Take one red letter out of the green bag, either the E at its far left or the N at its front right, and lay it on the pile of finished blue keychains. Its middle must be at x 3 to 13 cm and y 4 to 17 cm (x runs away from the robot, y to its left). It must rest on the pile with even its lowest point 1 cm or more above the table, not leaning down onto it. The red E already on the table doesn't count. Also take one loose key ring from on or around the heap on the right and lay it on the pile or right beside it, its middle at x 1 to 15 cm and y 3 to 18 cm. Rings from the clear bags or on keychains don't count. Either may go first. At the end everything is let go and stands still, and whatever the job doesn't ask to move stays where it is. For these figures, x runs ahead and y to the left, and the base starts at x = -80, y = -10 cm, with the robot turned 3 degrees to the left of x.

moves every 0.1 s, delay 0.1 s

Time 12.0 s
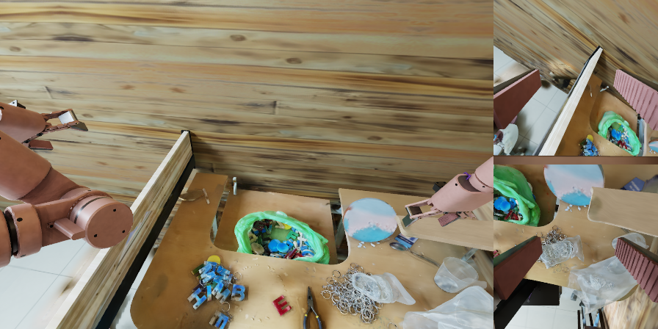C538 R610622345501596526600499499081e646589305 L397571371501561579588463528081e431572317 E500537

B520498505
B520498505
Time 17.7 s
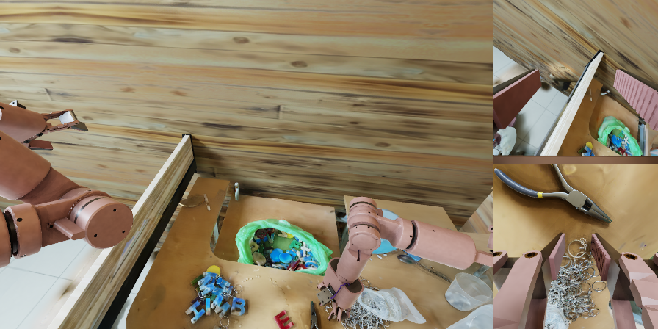C538 R557683319500600499463500593032e620598309 L397571371501561579588463528081e431572317 E500537

R504503501
R502502500
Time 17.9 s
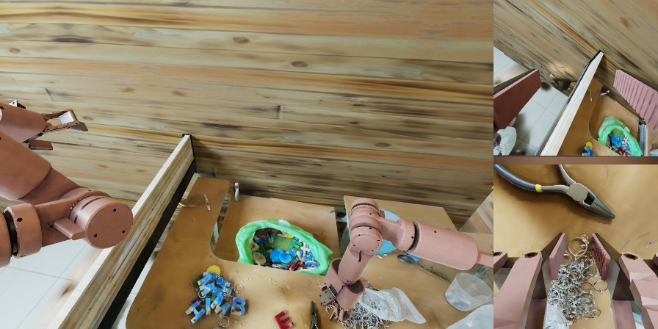C538 R558684319500600499463500593032e621598308 L397571371501561579588463528081e431572317 E500537

R500503500
R500502500500500501484
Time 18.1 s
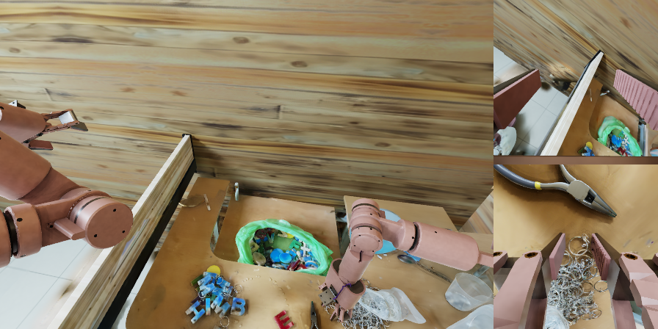C538 R558684319500600499463501593032e622598308 L397571371501561579588463528081e431572317 E500537

R500500500500500501484
R500500500500500500490
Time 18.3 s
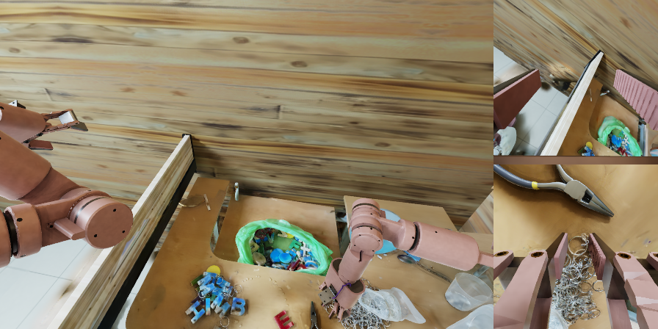C538 R558684320499600500464500593025e622598308 L397571371501561579588463528081e431572317 E500537

R501500499500500500494
R500499499500500500494
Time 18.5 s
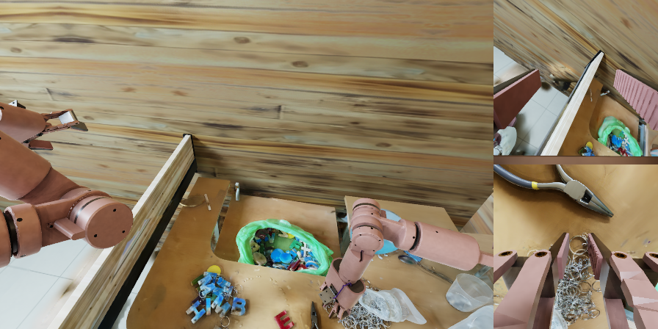C538 R558684320499600500464500593023e622598308 L397571371501561579588463528081e431572317 E500537

R501500499500500500494
R499497499500500500504
